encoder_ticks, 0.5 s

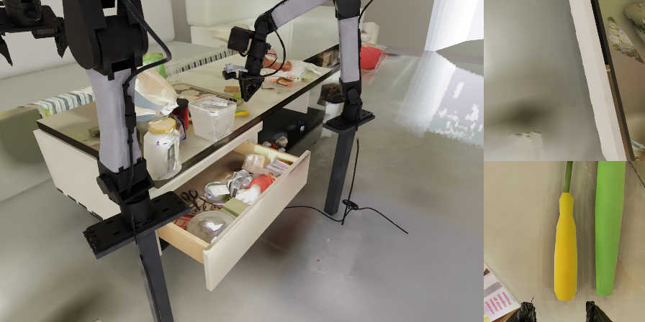R joints 42 103 75 -49 -6 -24, 269 -135 73, 10 23 -97, 92 -40 0, 24. L joints 13 78 100 -84 5 10, 278 451 304, 48 2 -88, 3 -100 -1, 94. Camera -516 546 458, 65 -55 -53, -65 -76 0
2527,3217,2899,1494,1979,1770,24,2196,2930,3182,1095,2109,2159,94

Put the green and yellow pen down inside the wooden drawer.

2534,3280,2831,1625,1982,1780,25,2196,2930,3182,1095,2109,2159,94
